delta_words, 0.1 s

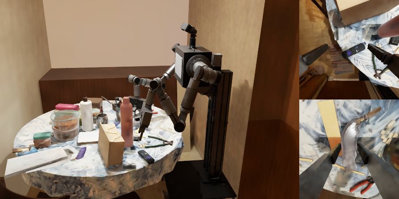R -90 836 1842, 1 100 -1, -83 2 56, 37. L -55 715 1371, -26 96 -5, -8 3 100, 92. Camera 892, 0 34 94, 100 0 0

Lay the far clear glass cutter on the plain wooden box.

R right 5 up 14 away 4 tipaway 0 close 37 L right 1 down 1 near 2 tipaway 0
